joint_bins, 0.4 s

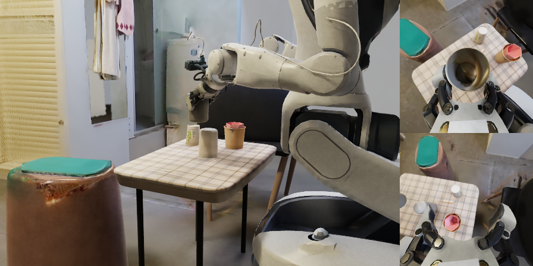R joints -100 -79 93 -126 -76 -5 65, 452 -228 260, 79 15 -60, 18 -98 -2, 126. L joints 101 -87 -74 -110 81 -21 -46, 424 59 206, 63 -51 -58, -59 -81 6, 77. Camera -102 1144 343, 42 -88 -20, -90 -43 1

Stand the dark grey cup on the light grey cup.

128 128 128 128 128 128 128 255 123 121 148 140 140 127 136 150
